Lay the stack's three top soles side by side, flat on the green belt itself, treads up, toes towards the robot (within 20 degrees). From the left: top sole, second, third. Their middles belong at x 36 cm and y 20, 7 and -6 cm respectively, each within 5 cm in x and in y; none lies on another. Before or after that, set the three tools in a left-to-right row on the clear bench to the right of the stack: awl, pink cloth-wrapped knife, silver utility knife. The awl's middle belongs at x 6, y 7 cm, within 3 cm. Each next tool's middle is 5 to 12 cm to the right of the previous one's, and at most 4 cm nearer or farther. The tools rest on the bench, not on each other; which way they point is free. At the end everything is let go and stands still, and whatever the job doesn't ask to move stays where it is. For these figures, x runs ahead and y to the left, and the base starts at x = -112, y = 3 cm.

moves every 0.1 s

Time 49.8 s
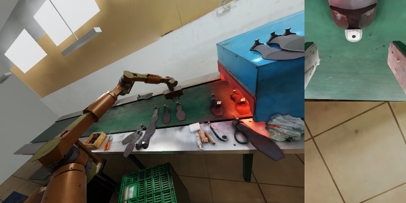C528 R617742218521594527577502436084e555646133 L504638466504593537401499512043e450527388 E545540

hold
hold
hold
L510498486497499498500e502496498
L533493447489495495500e505485494
L558482399480492492500e508472488
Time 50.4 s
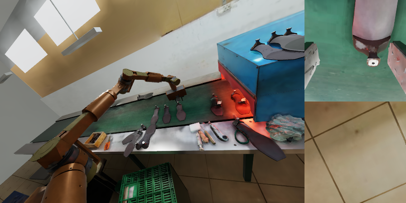C528 R617742218521594527577502436084e555646133 L514636450507596526400505506043e452523386 E545540

L568466357473492492500e510460483
L558449334471493497500e509453478
L530465403484498499500e505472486
L515462406486500502500e502473486
L503449369481498507500e502465481
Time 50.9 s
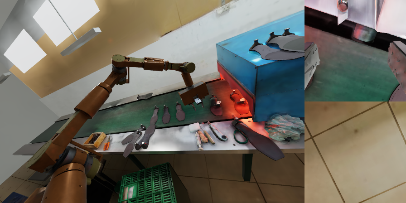C528 R617742218521594527577502436084e555646133 L532619389508599490401507493043e455507378 E545540

L494448376483501508500e501466479
L492466428491502505500e500478486
L496487474497501502500e500492494
L499498497
hold
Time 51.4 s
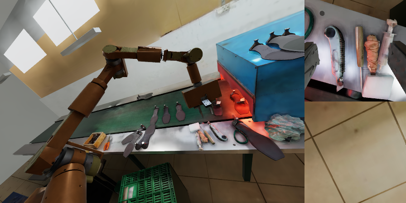C528 R617742218521594527577502436084e555646133 L532602353502596473400500494043e456497372 E545540

hold
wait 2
L501512500e504504500
L502543499501498500500e514518503
L500575497501497501500e522534507
L495589492500498501500e526543507
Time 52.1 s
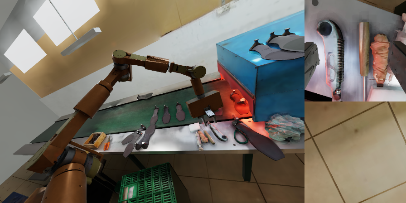C528 R617742218521594527577502436084e555646133 L533624353503597475400501490043e461505374 E545540

L491583489499498501500e522542505
L491554491e514528503
L495521495e505511501
L499503499
hold
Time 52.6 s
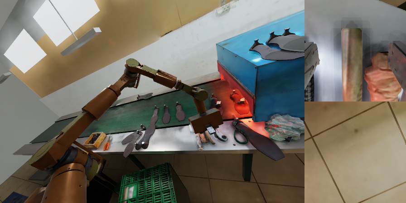C528 R617742218521594527577502436084e555646133 L529644349501596474401498489043e467516375 E545540

hold
hold
L501502499500500499484
L502504498500500499483
L502509498500500500495
L501513497
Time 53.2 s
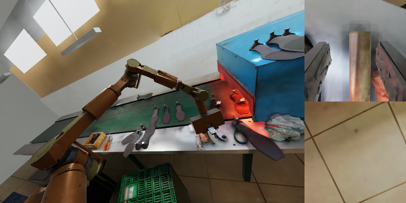C528 R617742218521594527577502436084e555646133 L531645349503596474401500489028e468517375 E545540

L499508498
L499506498
L500509498
L500507498
L500504499
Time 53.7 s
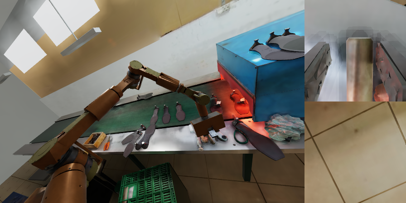C528 R617742218521594527577502436084e555646133 L531649348503596474401500489028e470520374 E545540

L500502500500500500472
L500501500500500500472
L500500500500500500484
L500499500500500500484
L500500500500500500484
L500499494
